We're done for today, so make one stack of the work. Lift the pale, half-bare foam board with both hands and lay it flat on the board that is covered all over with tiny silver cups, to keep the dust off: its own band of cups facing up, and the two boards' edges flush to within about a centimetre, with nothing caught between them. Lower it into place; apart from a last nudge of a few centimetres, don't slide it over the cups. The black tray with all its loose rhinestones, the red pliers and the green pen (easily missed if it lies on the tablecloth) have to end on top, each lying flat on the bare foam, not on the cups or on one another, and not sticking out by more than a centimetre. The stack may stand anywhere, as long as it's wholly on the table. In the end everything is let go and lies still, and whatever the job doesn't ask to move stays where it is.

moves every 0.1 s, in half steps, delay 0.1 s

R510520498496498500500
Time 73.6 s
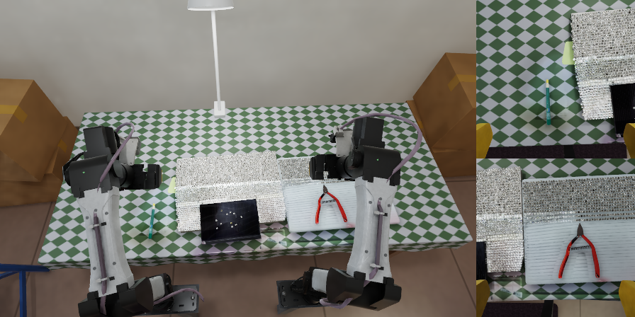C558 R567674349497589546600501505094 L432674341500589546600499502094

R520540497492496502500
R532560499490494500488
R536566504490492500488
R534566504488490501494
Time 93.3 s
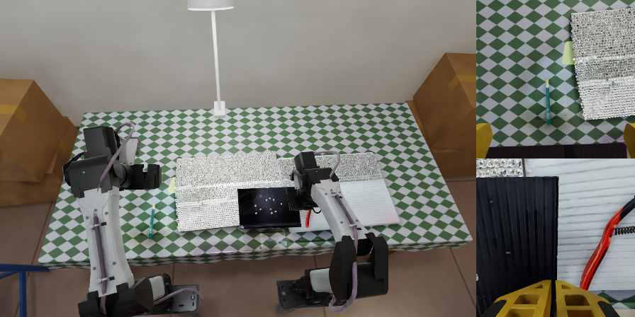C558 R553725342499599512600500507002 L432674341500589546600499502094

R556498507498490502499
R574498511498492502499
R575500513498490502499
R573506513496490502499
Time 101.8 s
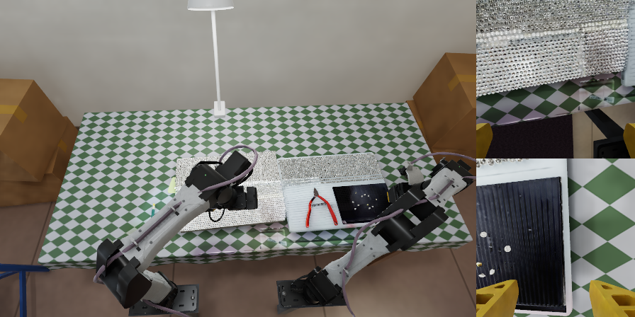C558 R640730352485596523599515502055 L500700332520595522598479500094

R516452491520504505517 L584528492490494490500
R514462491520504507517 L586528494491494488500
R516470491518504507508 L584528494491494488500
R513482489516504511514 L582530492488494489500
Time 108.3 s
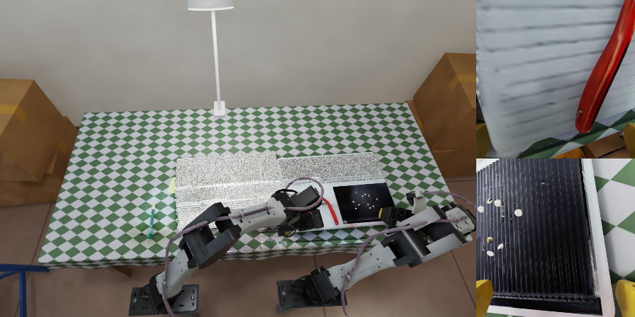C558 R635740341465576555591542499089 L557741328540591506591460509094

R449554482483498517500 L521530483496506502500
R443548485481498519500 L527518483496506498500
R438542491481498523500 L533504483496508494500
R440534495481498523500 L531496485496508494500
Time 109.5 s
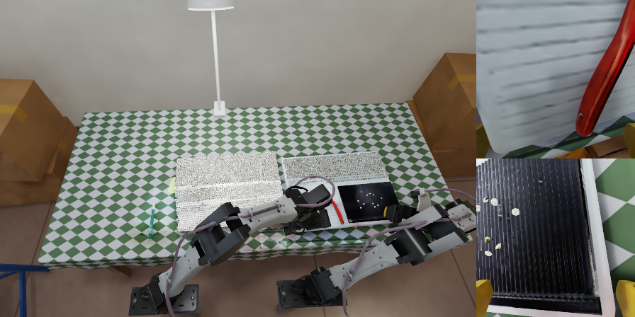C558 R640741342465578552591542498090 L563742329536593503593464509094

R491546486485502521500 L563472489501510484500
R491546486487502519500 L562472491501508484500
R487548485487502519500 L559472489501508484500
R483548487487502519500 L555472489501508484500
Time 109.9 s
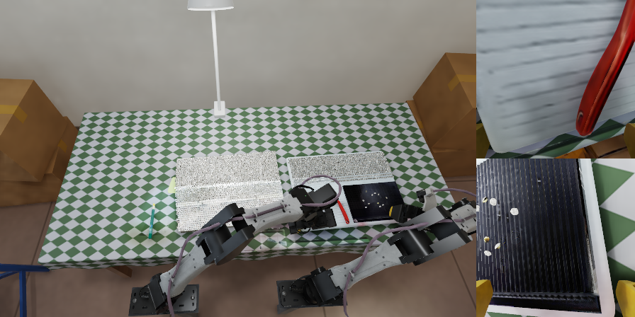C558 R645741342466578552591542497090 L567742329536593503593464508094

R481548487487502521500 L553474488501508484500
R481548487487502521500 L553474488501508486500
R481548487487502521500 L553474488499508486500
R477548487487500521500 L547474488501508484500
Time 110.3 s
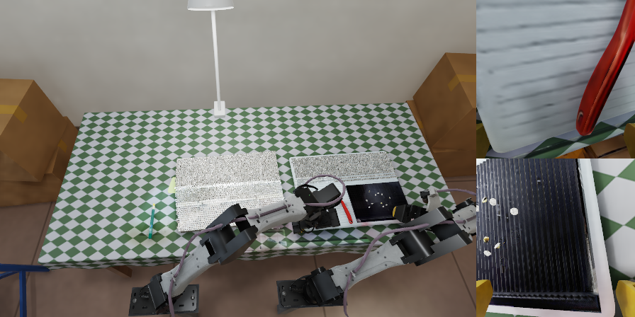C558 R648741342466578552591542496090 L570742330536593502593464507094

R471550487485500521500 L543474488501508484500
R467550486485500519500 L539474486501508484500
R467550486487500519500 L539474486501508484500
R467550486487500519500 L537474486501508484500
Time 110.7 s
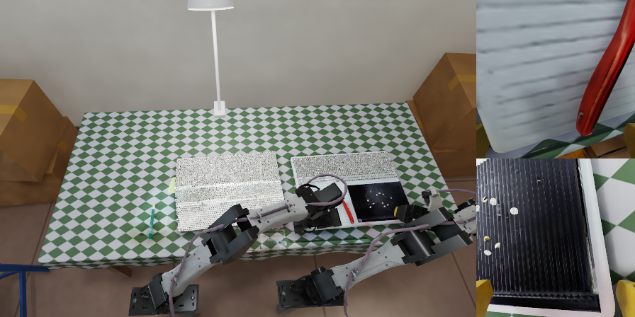C558 R649740342466578552591542496090 L571742330536593502593464507094

R467550486487500519500 L537474486501508484500
R467550486487500519500 L537474486501508484500
R467550486485500519500 L537474486501508484500
R482532493493500514500 L512476491500504490500
R500512500500502506500 L488476497500500498500
R510510500 L476474501
R518510501498502506500 L464472506
R524490501 L464446504502500494500
R522472501 L468418507502502492500
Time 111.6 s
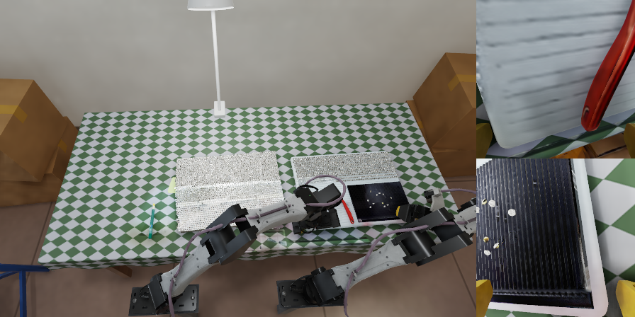C558 R650739342464578552590544495090 L569741329536593501593464507094

R513470517502498500500 L475408517510508492500
R505480530506494498500 L481410525518516493500
R496492536506494502500 L482418535526526493490
R494498540506496506500 L478420541530534493490
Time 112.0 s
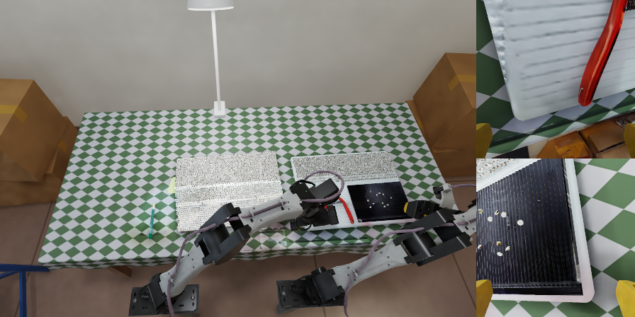C558 R654732342466578552591542496090 L567735330537593502593463502092

R494494554508494504500 L468430545532538497487
R493490564510494504500 L460436546534542500491
R493494570512494505500 L460440550536542500488
R493500572512496507500 L460442550538544500492
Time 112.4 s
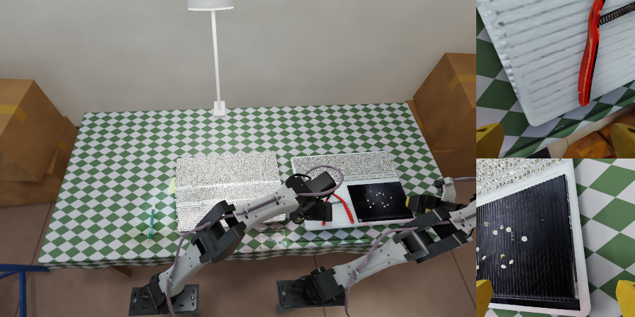C558 R655729348466577553591541500090 L564730335538592505591463482074

R489506572512496509500 L458452550536544500491
R487510573510496508500 L458462550536546500494
R483516567510496508500 L460474546534546502500
R483522561510498508500 L462482542532546501500
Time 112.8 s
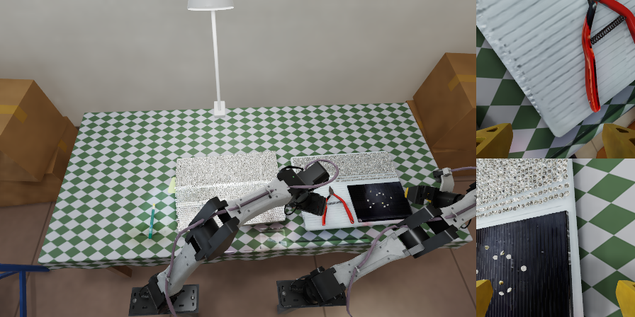C558 R656728357465575556592539504090 L560727342541591511584467458064

R480512545510498506500 L471494529524536503500
R482504533508500504500 L477500517518528505500
R475498523506500506500 L484500509512520503500
R475480521506500504500 L486506505510514502500
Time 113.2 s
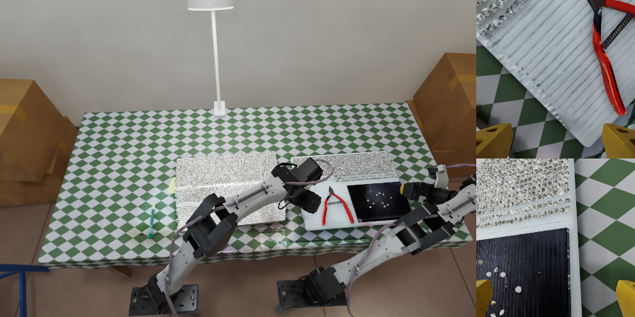C558 R655732361463573557591541506090 L558729347542590513577473442064

R477462523508498498500 L484512505506510504500
R483458525510498496500 L482510503504506504500
R481468523508498498500 L486510503502504504500
R479480521506498500500 L488516501
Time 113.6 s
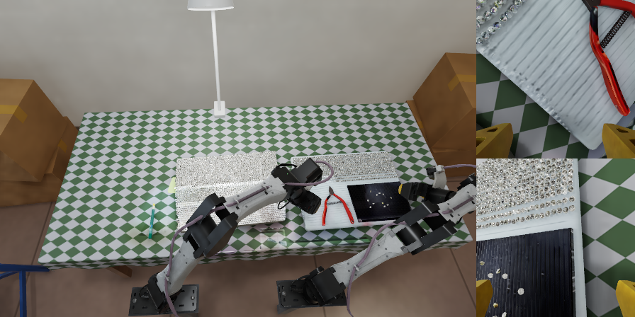C558 R654732361463573558591541507090 L559729347543589514574474437064

R477486519 L492520500
R479484519 L492522500
R481478519 L490524500500502506500
R483474519506500500500 L488522499500502506500
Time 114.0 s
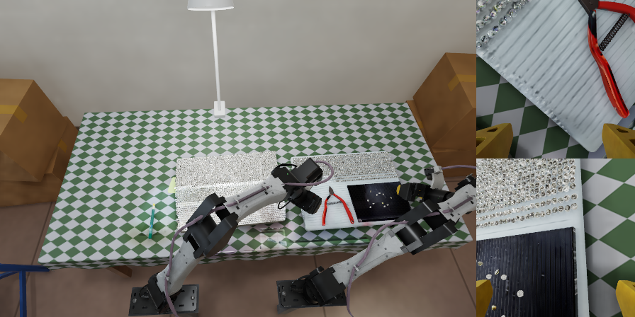C558 R653733361463573558591541507090 L559729347543589514573474437064

R485472519506500500500 L488520499500502506500
R485472519506500500500 L488518497500502506500
R485474519506500500500 L488518497500502506500
R487476515 L490516498
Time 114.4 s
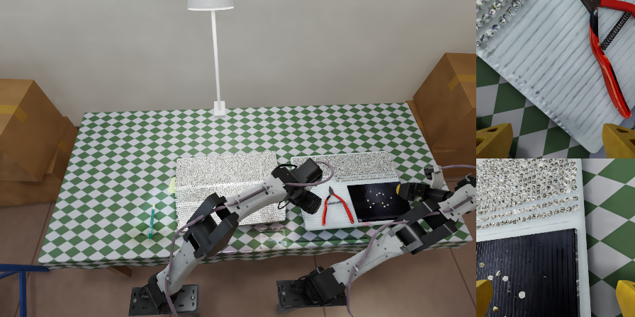C558 R652732362463572558591541507090 L559730347543589514573475437064

R492486510 L492512500
R498496504 L494508500
R500504500 L494506500
R500506500 L496502500
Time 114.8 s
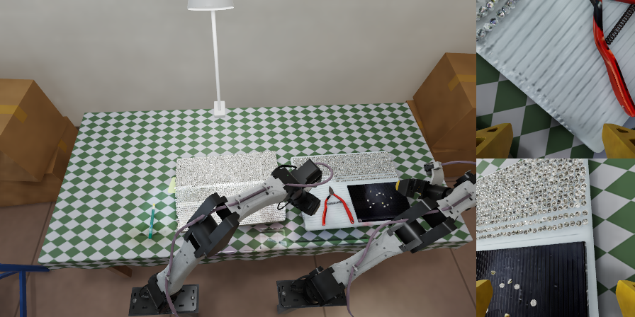C558 R651729364463571560591541508090 L559732347542590513573475436064

R500506498
R500504498
hold
hold
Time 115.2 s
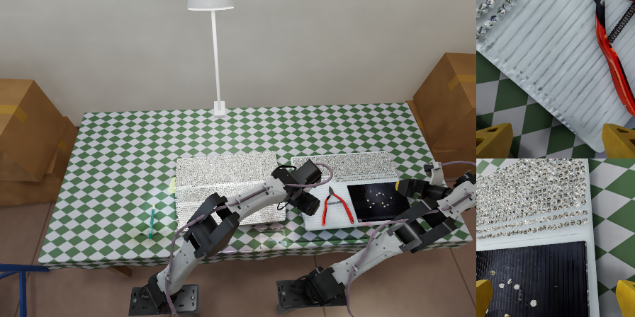C558 R651730364463571560591541508090 L558732347541590513573476436064

hold
R498514500 L500524502498498502500
R494528500500498498500 L502548502498498504500
R488534497 L504558502
R482530499 L506556500
R484520501 L510542500
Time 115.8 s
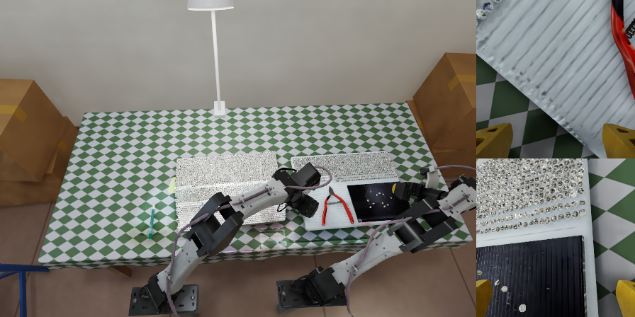C558 R650736363463571560591541508090 L558739347539591512574477436064

R484516501 L514530499
R488516501 L514528497
R490518500 L512530495
R494518496 L506536492
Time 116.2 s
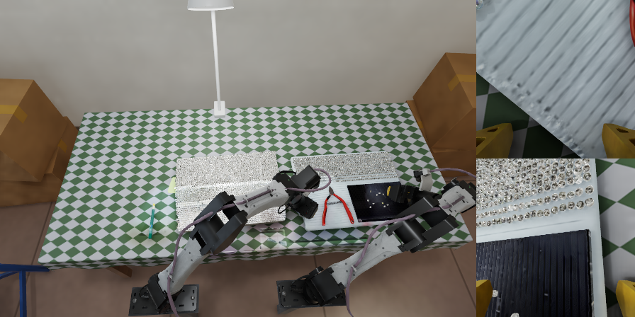C558 R648740364463571560591540509090 L560743348540591513574477436063

R494522492 L503542488
R494530490 L499550484496498504500
R497538486 L495558480494498506500
R489544483494500506500 L503554474494500506500
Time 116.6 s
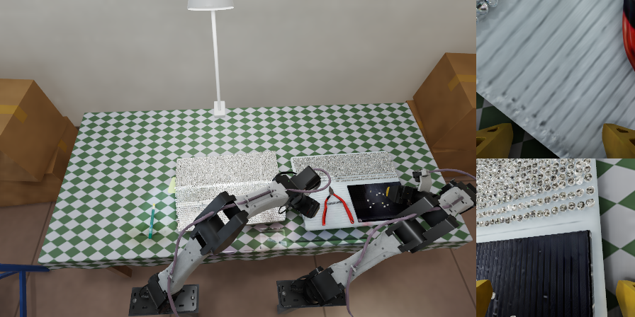C558 R648741364464570562592539509090 L562743349544589515573475436063

R481552483492500510500 L511548470494504504500
R473552483491498514500 L519540469494506502500
R467552484489498516500 L528532467494506500500
R461552488489498516500 L536526466494508498500
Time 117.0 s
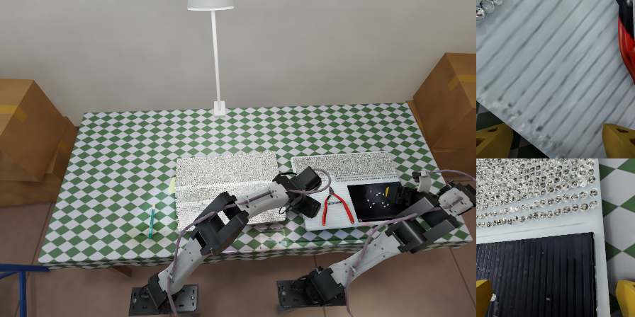C558 R647741364464569564592538511090 L563743350545588516572474436063

R457550488487498517500 L542518464494510496500
R459550488485498519500 L542518464494510496500
R454548492485498521500 L548512462494512494500
R448546494485498523500 L552506460494514492500
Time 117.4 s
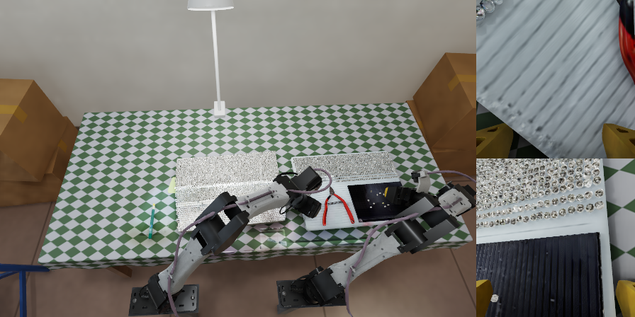C558 R647741364465568564592537511090 L563743350544588515573475436063

R446544496485496525500 L556502459496516490500
R442542497485496525500 L558498457497516488500
R444542497485496525500 L558498457497516488500
R442534499485496525500 L558490459497516488500
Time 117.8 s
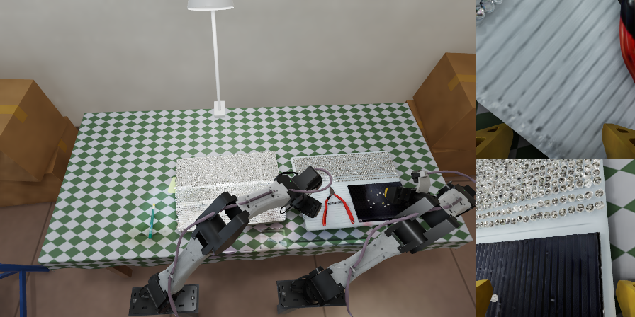C558 R647741364465568565592537511090 L563743350544589515573475437063

R442528503485496525500 L558482461497516488500
R444528503485496525500 L558484461497516486500
R444528503485496525500 L558482461497516486500
R444528503485496525500 L558484461497516486500
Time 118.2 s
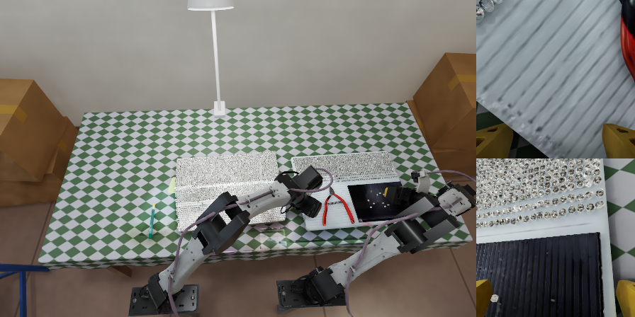C558 R646741364465568564592536511090 L563743350543589515573475437063

R444528503487498527500 L558484461497516484500
R444528503487498527500 L558484461499516484500
R444528503487498527500 L558484461499516484500
R444528503487498527500 L558484461499516484500
R444528503487498527500 L558484461499516484500
R449506512493496524500 L562452467503516480500
R455486520499496520500 L563418473509516474500
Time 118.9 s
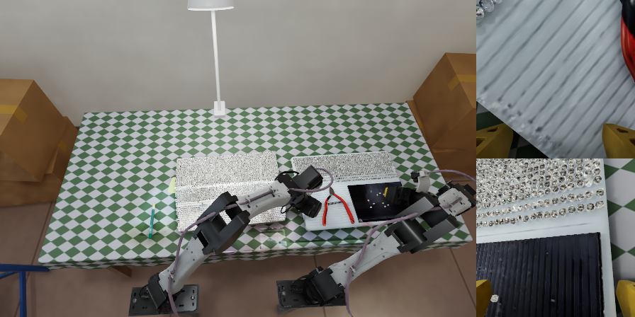C558 R646741364465569563592536511090 L563743350543589514573475437063

R461466528507494516500 L567388481515516471500
R464446540515492513500 L571356487520516467500
R464448540515492513500 L571358487520516467500
R464456538516492511500 L571360487520516465500
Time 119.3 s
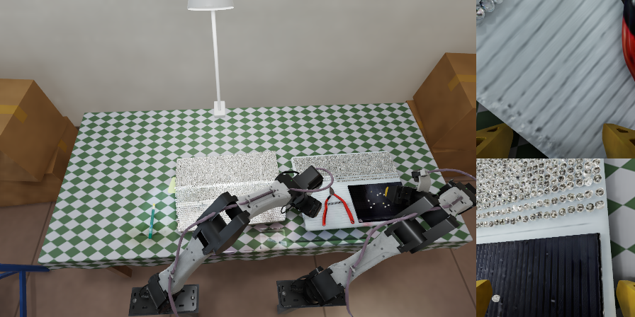C558 R646739364465570562592537510090 L563743350542590515574476437063

R464464532513494513500 L571364485518516465500
R465466528513494513500 L571364483518516465500
R465466528513494513500 L571364483518516465500
R465466528513494513500 L571364483518516465500
R465466528513494513500 L571364483518516465500
R465466528513494513500 L571364483518516465500
R465466528513494513500 L571364483518516465500
R465466528513494513500 L571364483518516465500
R465466528513494513500 L571364483518516465500
R465466528513494513500 L571364483518516465500
R465466528513494513500 L571364483518516465500
R500500500500500500500 L500500500500500500500
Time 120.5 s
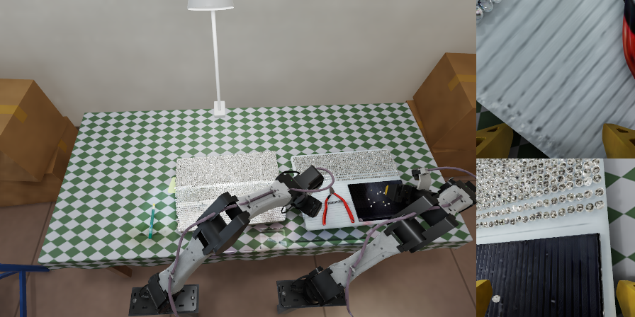C558 R646738365465570563592537511090 L563743350541590516574477437063

hold
L504494498
R496498502 L506494496
R496498502 L506494496
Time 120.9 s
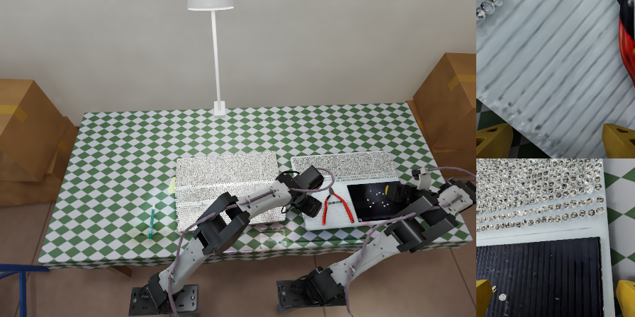C558 R646738365465570563592536511090 L563743350541590516574477437063

R498504502492502508500 L504480502498504496500
R500508502485504511500 L502466506498504496500
R504510504488504509500 L508462504498504494500
R508516506492502506500 L512450507500504490500
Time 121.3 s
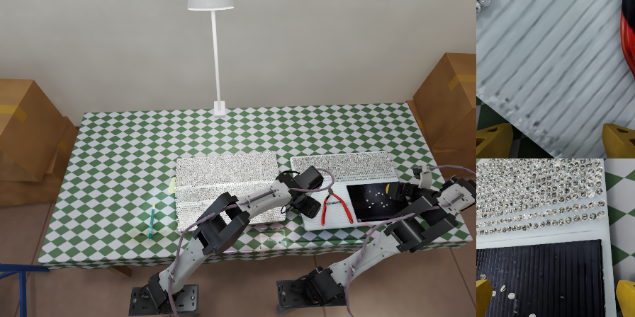C558 R646735365464570561592539510090 L562743349539591514574478437063

R506522498492502508500 L510444506502502490500
R508518496494502504500 L508448506502502492500
R510514496 L510448508504500490500
R510510496 L514448511504500490500
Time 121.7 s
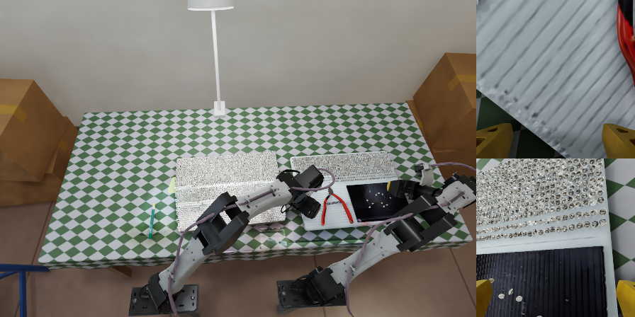C558 R645734365462570561591541509090 L561742348538592512574478436063

R510504496498500500500 L512450509504500490500
R512502497 L514450509504500490500
R510504496 L512452509504500490500
R512506499 L514452509504500490500
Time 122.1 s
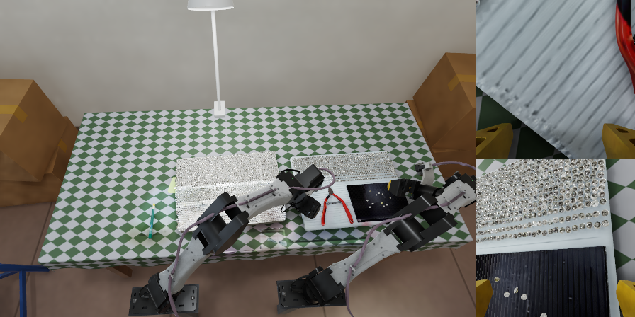C558 R645732365462570560591542509090 L561741348538592512574478436063

R512510497 L514452511504500490500
R512512497 L514452511505500488500
R510512496 L514454511505500488500
R510512496 L512460509504500490500
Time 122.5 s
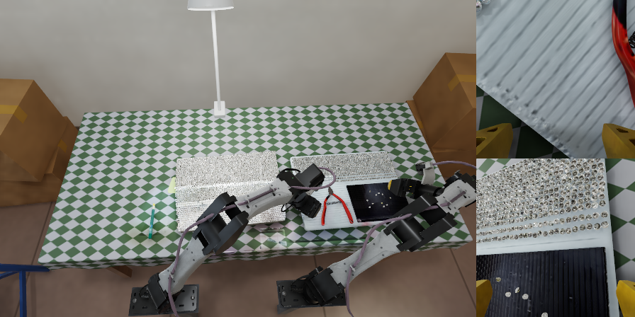C558 R645731365462570560591541509090 L561741348538592512574478436063

R508516496 L510462508504500490500
R506518496 L508466506504500492500
R504518496 L506476504502500494500
R502512498 L504488502
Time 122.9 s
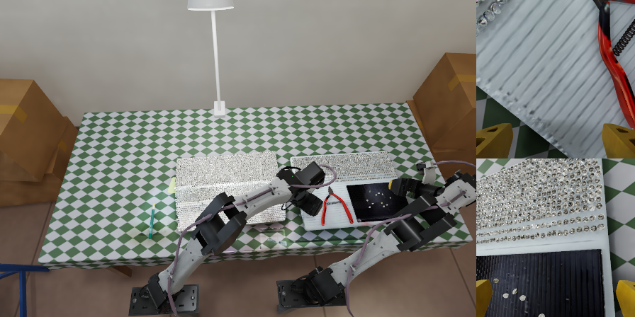C558 R646732366462570560591541509090 L562736349541590513573476436063

R502506498
L498504500
L498504500
L498504500
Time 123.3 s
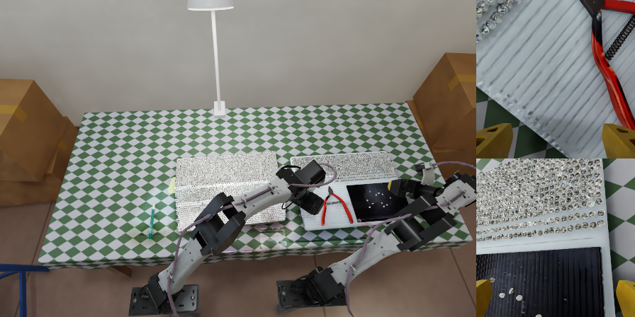C558 R646733366462571560591541509090 L563735349542590513573475436063

L498504500
L500504498
L500504498
L500504500
L500504500
L500504500
hold
hold
L500504500
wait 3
R500508492 L490518496500500504500
R501516486500502500500 L482532491498498506500
R501522480 L478542489498498508500
R501522478498504500500 L471544487498498510500
R503516482 L474534491500498506500
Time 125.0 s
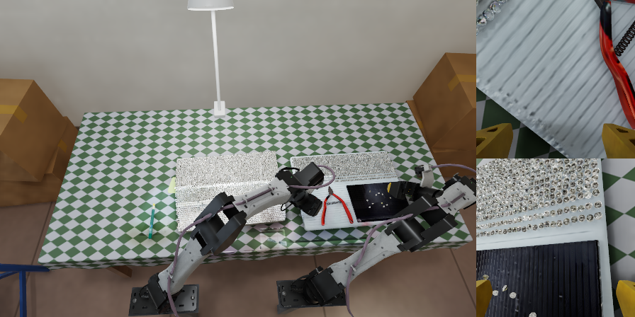C558 R647736364462571560591541508090 L562739348541590513573476436063

R499514484 L476530493500498506500
R494510490 L478544491498498508500
R492512494 L482564491495498512500
R490506494 L482560489495498512500
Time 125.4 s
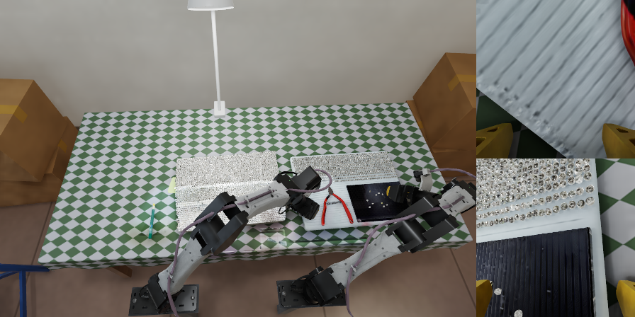C558 R647740363463571560591541507090 L561743348541591512573476436063

R492506490 L481568487495498512500
R493514486 L481576483495498514500
R493522482 L477584479493498516500
R493530480 L473592475491498518500
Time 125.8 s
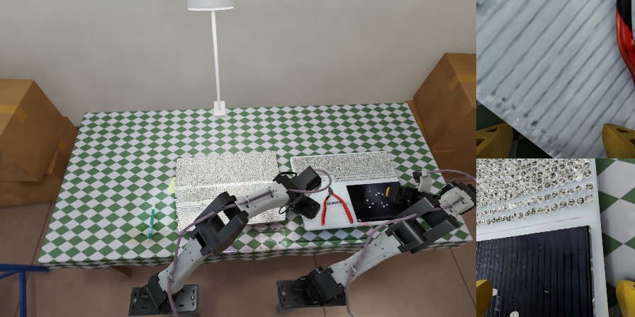C558 R647740363464570561591540508090 L562743348543589514572475436063

R487530479496500502500 L483588471491500514500
R481528481 L495584468491502512500
R471528485492500506500 L502576466491504512500
R463530488490500510500 L510568464492504510500
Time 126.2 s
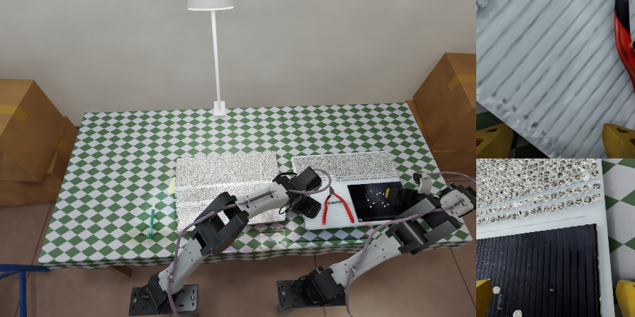C558 R647741363464568564592538510090 L563743349545588515572474435063

R452528492487498513500 L520562461492506508500
R446526494487498517500 L528556455492508506500
R448526492487498517500 L528556455492508506500
R444524495487498519500 L534548454492512504500
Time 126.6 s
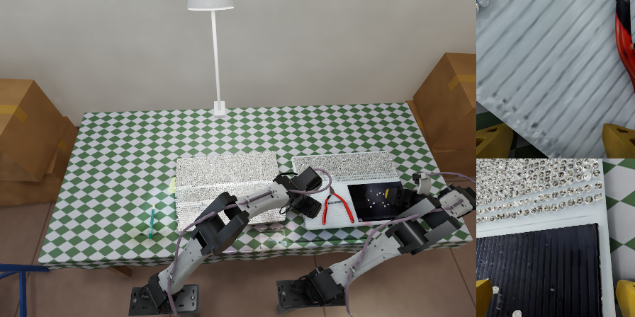C558 R647741363466568565592537511090 L563743349545588515573474436063

R438522497487498521500 L538544452492514502500
R436520499487498523500 L542540450494514500500
R432518501487498525500 L544534448494516498500
R432518501487498525500 L547534446494516496500
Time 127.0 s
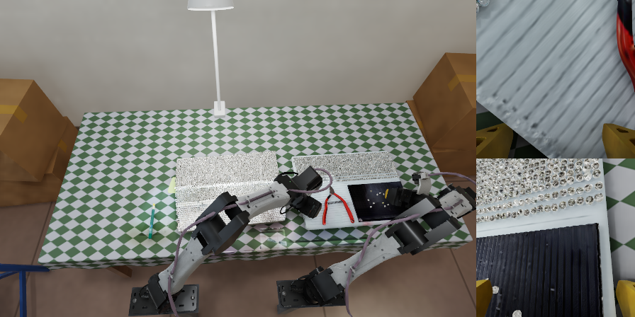C558 R647741363466568565593536511090 L563743349544589515573474437063

R432512503487498525500 L544526450494516496500
R432504507487498525500 L544520452494516498500
R432504507487498525500 L544520450494516496500
R434504507487498525500 L544520450494516496500
R434504507487498523500 L544520450494516496500
R434504507487498523500 L544520450494516496500
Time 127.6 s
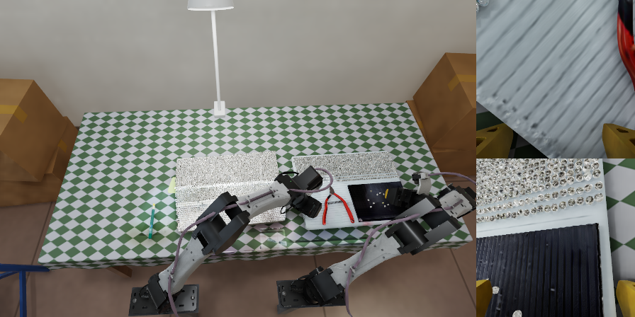C558 R647741363466568565593536510090 L563743349543589514573475437063

R434504507487498523500 L544520450494516496500
R434504507487498525500 L544520450494516496500
R434504507489496524500 L546520450494516494500
R434504507489496524500 L546520450494516494500
R431488513495496524500 L546496454498516490500
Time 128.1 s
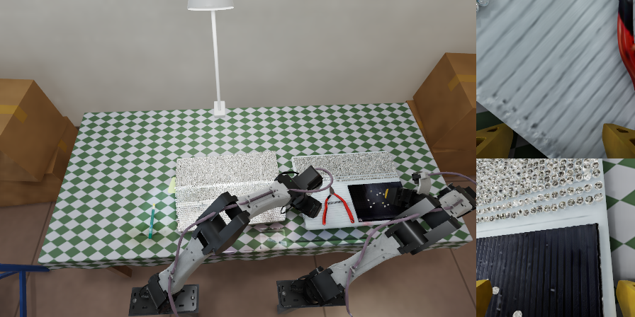C558 R647741363466569564593536510090 L563743349543589514573475437063

R429472521499494522500 L548470458503518486500
R427458527505494520500 L548446460507518484500
R426442533509492518500 L550422464511518480500
R418434532509492520500 L542414466511518480500
R414424532511492521500 L536406468513518481500
R410414532511492521500 L531400469513518479500
R411410530511492519500 L529398471511518478500
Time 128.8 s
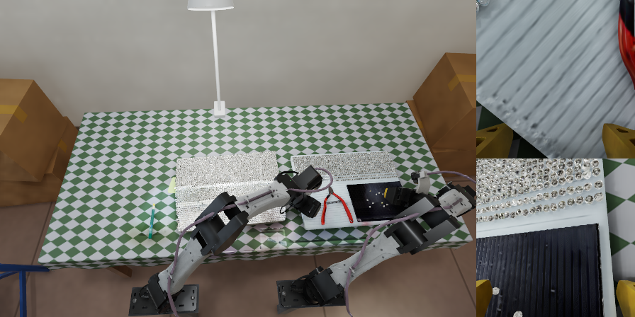C558 R645739362466569563592537510090 L562741349542589515574476437064

R413414530513492519500 L531404471509518478500
R413422530513492521500 L531410469507518478500
R419434530511492521500 L538422468507518478500
R423442530511492521500 L542430466507520478500
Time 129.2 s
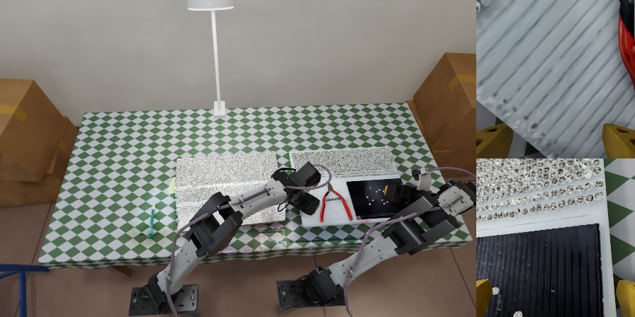C558 R643734362466570563593536510090 L559736350542589517574477437064

R425444531513492521500 L544436466505520480500
R427444531513492521500 L544438464505520480500
R427444531513492521500 L546438464505520478500
R429442531513492519500 L548436466507520478500
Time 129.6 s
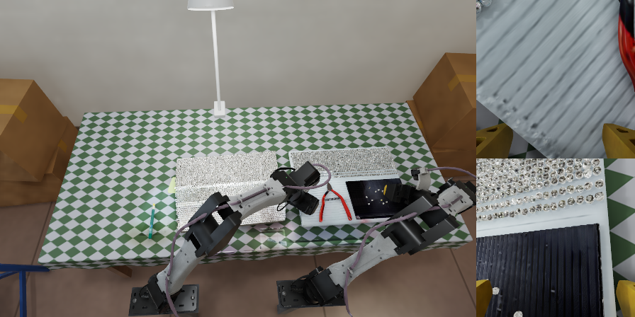C558 R642734362466570563592537509090 L559736350542589517574477437064

R429442531513492519500 L548436466507520478500
R429444531513492519500 L548436466507520478500
R419436530513492521500 L546426462505522476500
R406428532513492523500 L544414458505524474500
R394414531513490523500 L532400457505522474500
R384402531515490523500 L522392457505522474500
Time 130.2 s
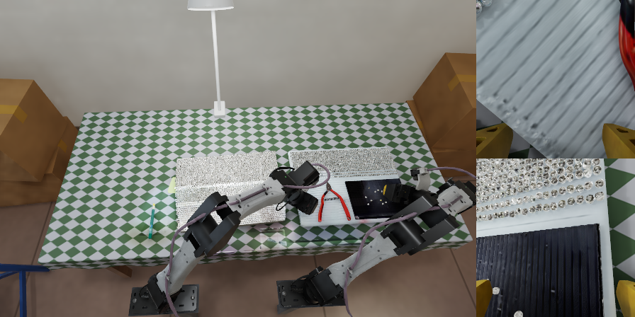C558 R641733362466570563592537509090 L557734350542589517574477437064

R368406530515490523500 L508394456505524474500
R381420529515490523500 L520408457505524474500
R373428528515490525500 L516418455505526472500
R363444526515490525500 L508432452503528474500
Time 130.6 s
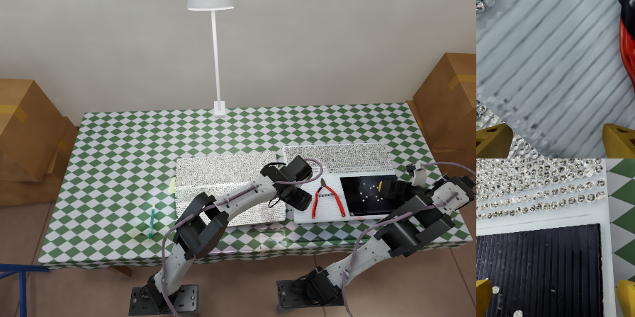C558 R634726362466570563592537510090 L550727350542589519575478437064

R347450521513488527500 L494440450503528474500
R369446524515490525500 L516440455503528472500
R367446522515490527500 L518442455503530472500
R359452518515490529500 L514446453503530470500
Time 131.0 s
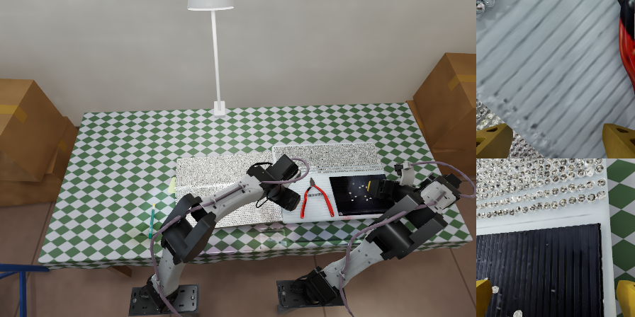C558 R624726362465570562593537510090 L541726350542589520575478438064

R341454513513488531500 L498448450503530472500
R361452518515486531500 L518446453503530472500
R361450516515486531500 L518446455503530472500
R355454511517486531500 L514450455503532470500
